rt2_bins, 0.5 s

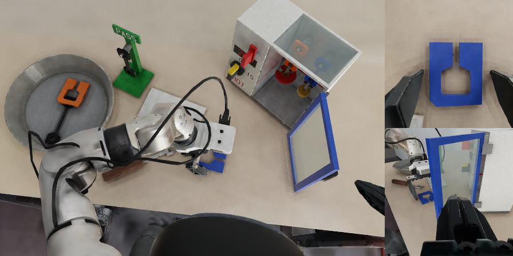R 218 -216 159, 51 86 -10, 86 -51 -1, 0. L 261 33 12, -4 -46 -88, -100 6 1, 68. Camera 72 32 681, 34 7 -94, 19 -98 0

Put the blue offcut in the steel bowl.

0 128 128 128 128 128 128 255 128 128 128 129 128 128 208
